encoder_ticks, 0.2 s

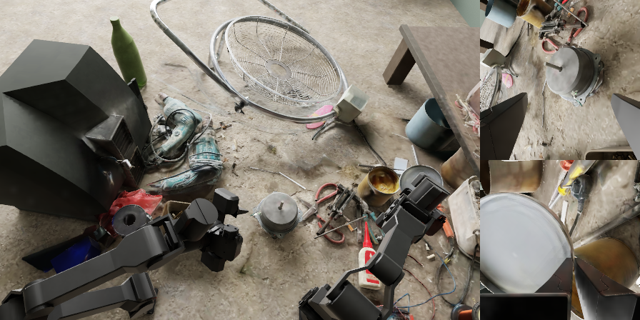R joints -42 80 50 -8 -2 90, 306 -494 155, 61 -49 -62, -47 41 -78, 1. L joints -57 51 46 -30 0 60, 164 -19 219, 45 -68 -58, -70 14 -70, 69. Camera -85 -18 898, 54 2 -84, 7 -100 3
1575,2954,2613,1953,2023,3067,1,1403,2627,2569,1704,2046,2725,69

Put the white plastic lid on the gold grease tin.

1608,2922,2550,2088,2031,3070,0,1403,2627,2569,1704,2046,2725,70
